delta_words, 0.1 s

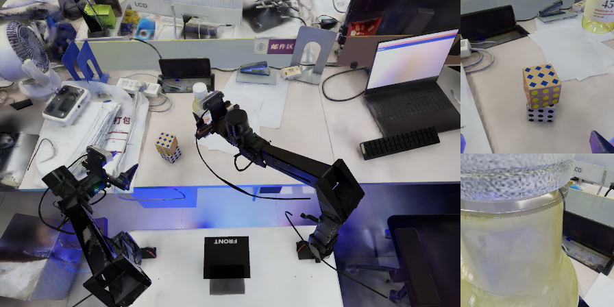R -103 698 539, -66 17 73, 74 0 67, 61. L -348 752 388, 49 33 81, 86 -3 -51, 87. Camera 951, -2 88 48, 100 2 0

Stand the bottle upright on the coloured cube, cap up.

R left 63 up 4 near 10 ccw 6 close 40 L right 1 up 1 tipaway 1 cw 1 open 1
